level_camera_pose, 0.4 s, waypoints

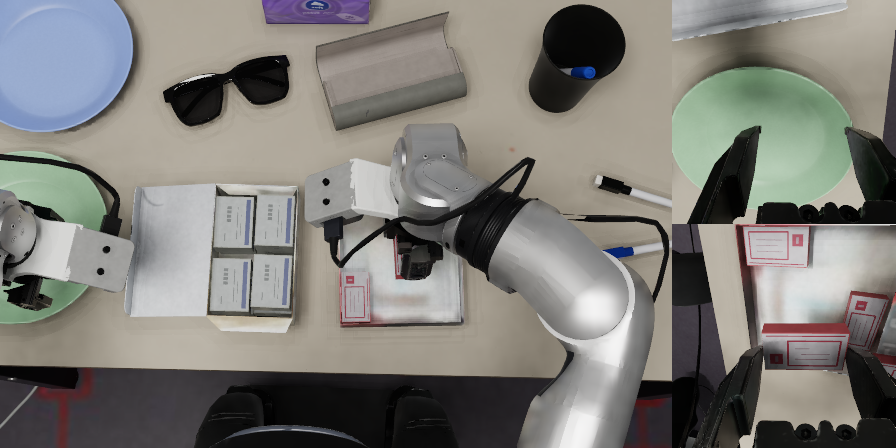R 74 822 180, 1 98 -20, -3 20 98, 52. L -278 826 160, 0 100 -1, -19 -1 -98, 57. Camera 905, 0 97 24, 100 0 0
R519706295501598480497520598052 L431707290500600499481499402057

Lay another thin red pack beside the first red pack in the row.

R515709289501597475498525597038
